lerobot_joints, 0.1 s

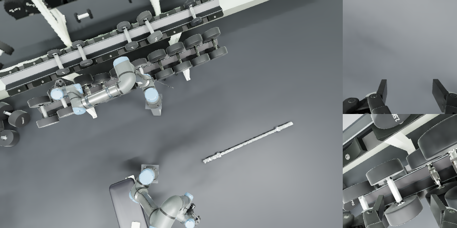R joints -66 -106 -80 -69 59 111, 716 -319 833, 41 -37 -83, -91 -6 -42, 62. L joints 62 -125 -125 -19 100 7, -388 653 381, -10 -14 -98, 58 80 -17, 62. Camera -195 158 2266, 1 -21 -98, -100 -3 0
{"right_j1.pos": -65.8, "right_j2.pos": -106.5, "right_j3.pos": -79.5, "right_j4.pos": -69.2, "right_j5.pos": 59.3, "right_j6.pos": 110.5, "right_grip.pos": 71, "left_j1.pos": 61.9, "left_j2.pos": -125.3, "left_j3.pos": -124.6, "left_j4.pos": -18.9, "left_j5.pos": 100.0, "left_j6.pos": 7.2, "left_grip.pos": 71}

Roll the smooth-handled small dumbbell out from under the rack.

{"right_j1.pos": -57.7, "right_j2.pos": -114.7, "right_j3.pos": -86.4, "right_j4.pos": -66.7, "right_j5.pos": 57.7, "right_j6.pos": 118.8, "right_grip.pos": 71, "left_j1.pos": 61.9, "left_j2.pos": -125.3, "left_j3.pos": -124.6, "left_j4.pos": -18.9, "left_j5.pos": 100.0, "left_j6.pos": 7.2, "left_grip.pos": 71}
